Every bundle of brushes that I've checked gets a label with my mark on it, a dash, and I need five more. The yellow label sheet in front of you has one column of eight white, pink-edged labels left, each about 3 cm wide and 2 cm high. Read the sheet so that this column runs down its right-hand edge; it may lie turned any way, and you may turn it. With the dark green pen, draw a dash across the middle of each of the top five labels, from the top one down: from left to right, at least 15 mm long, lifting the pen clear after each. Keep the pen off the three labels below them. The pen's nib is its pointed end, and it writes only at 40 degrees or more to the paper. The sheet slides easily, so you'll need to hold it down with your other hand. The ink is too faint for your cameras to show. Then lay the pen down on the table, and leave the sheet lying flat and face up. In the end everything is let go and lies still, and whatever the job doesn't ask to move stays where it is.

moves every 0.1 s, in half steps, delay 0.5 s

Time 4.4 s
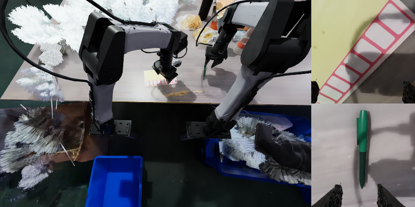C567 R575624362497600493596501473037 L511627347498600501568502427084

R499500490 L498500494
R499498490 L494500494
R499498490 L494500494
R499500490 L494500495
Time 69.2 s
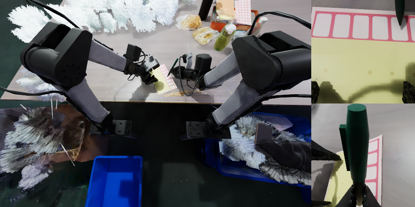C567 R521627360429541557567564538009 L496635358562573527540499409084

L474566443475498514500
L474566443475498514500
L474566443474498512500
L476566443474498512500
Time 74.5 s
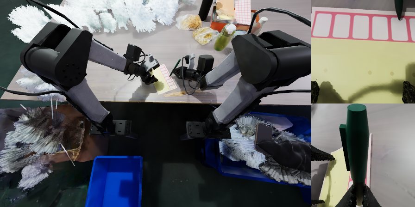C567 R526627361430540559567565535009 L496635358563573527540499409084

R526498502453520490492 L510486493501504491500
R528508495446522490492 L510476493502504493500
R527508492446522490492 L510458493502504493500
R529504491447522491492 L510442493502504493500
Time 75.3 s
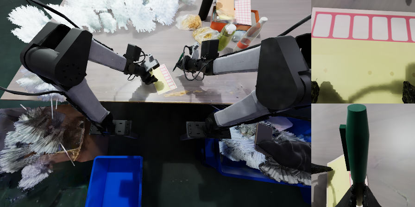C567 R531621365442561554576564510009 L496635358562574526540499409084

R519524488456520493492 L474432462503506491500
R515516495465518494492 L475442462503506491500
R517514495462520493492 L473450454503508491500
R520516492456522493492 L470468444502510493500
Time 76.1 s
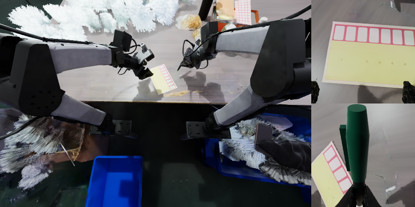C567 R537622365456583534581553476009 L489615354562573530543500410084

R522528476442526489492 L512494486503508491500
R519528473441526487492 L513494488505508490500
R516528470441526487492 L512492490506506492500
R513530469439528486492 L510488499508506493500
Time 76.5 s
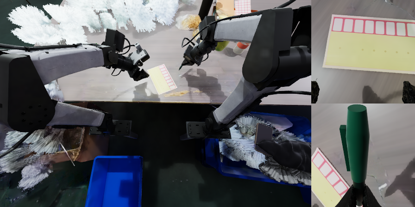C567 R541624368463591518580541457009 L485614350562574528542498409084

R512530465439528486492 L509486508509504495500
R511530463436528484492 L507490508507502496500
R508526460450522488492 L502494506
R506522460463516490492
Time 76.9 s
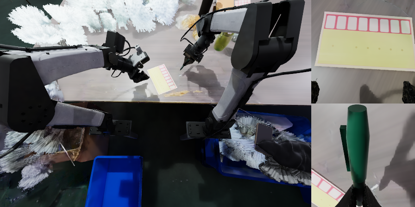C567 R543628369468595501578527443009 L485615347563573525540496409084

R505518461475512493492
R503520470480510496492
R502526474482508495492
R502528474482508495492
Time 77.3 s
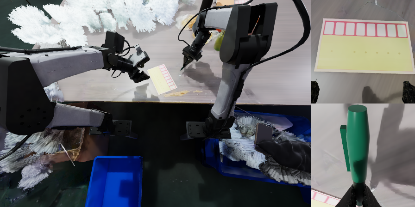C567 R544633369472594482573508432009 L486613348566570526539498408084

R502526474484508495492
R503520476486508496492
R503518476486508496492
R501518477486508496492
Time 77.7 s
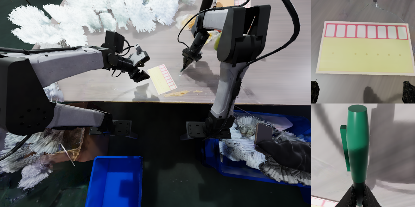C567 R544634368473594480572506431009 L486613348566570527539499408084

R501518477486508496492
R501516477486508496492
R501516477487506498492
R500512481489504497492
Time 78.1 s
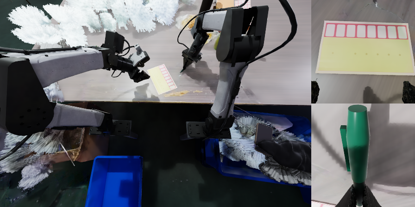C567 R544635368473594479572505430009 L486613348566570527539499408084

R500506485493502498492
R500500492
R500498492
R499496496
R499496496
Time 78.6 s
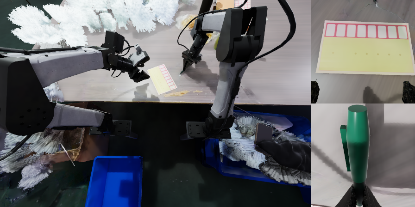C567 R545637366473593476569501428009 L486613348566570527539499408084

R499496496
hold
R500498500500500500522
R500498500500500500522
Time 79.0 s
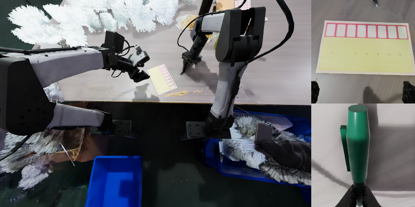C567 R545637365474593475569500427009 L486613348566570527539499408084

R501498502501500502517
hold
hold
hold
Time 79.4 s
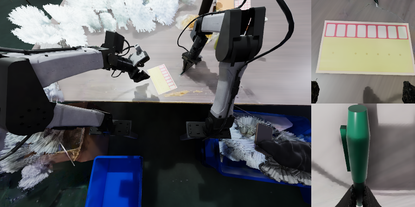C567 R545637365474593474569499427013 L486613348566570527539499408084

R499486503
R499474503
R500448500502498499509
R501422502504498501509
R503396491506500500514
R505376477509500501510
R508376460511500501514
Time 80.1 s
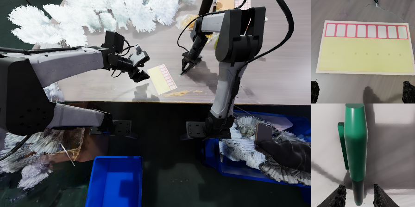C567 R545637364474593472569498427030 L486613348566570527539499408084

R512386450511500501509
R511424461506500500505
R511460474
R507484489
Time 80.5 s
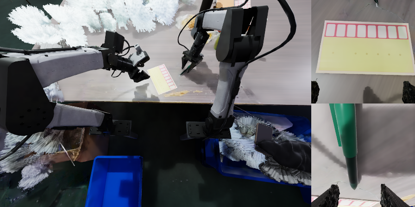C567 R545629361474592470569495428047 L486613348566570527539499408084

R506490494
R505490496
R506490498
R504490499
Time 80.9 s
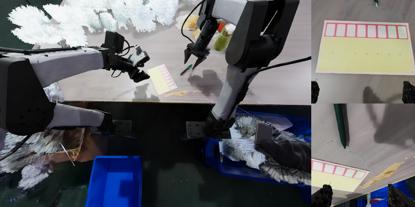C567 R546616356474593473568498427056 L486613348566570527539498408084

R504490499
R502490499
R501490502
R501494502
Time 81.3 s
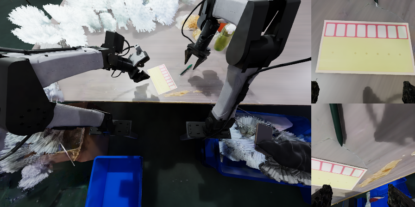C567 R546616355474592472568498427056 L486613348566570526539498408084

hold
hold
hold
hold
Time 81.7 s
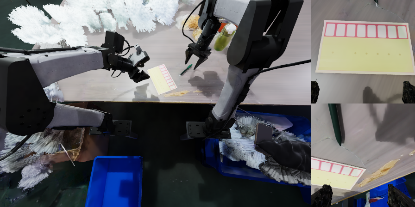C567 R547614355474593474569499427056 L486613348566570526539498408084

hold
hold
hold
hold
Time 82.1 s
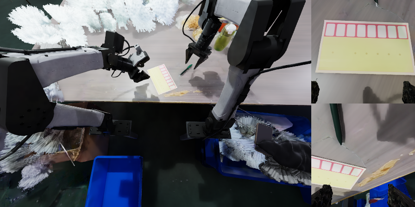C567 R547614355474593474569499428056 L486613348566570526539498408084

hold
hold
hold
hold
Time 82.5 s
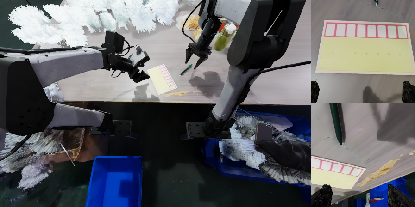C567 R547614355474593474569499427056 L486613348566570526539498408084

hold
hold
hold
hold
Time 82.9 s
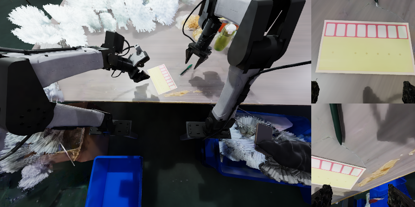C567 R547614355474593474569499427056 L486613348566570527539498408084

done
